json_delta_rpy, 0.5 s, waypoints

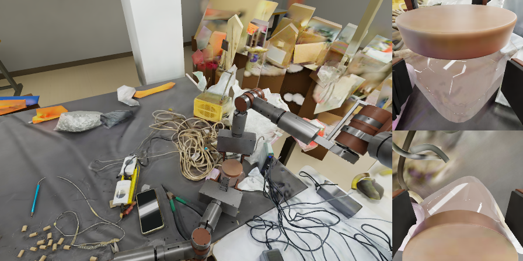R 689 -162 67, 0 0 -100, -22 -98 0, 67. L 601 -132 38, 86 -43 -27, -44 -90 0, 67. Base. Camera 152 0 691, 76 -1 -65, -2 -100 -1

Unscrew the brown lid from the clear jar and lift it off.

{"right": {"position": {"x": 0.8, "y": 6.7, "z": 0.1}, "rotation": {"roll": -0.3, "pitch": -0.2, "yaw": 8.4}, "grip": 0.85}, "left": {"position": {"x": 0.1, "y": 0.1, "z": 0.0}, "grip": 0.92}}
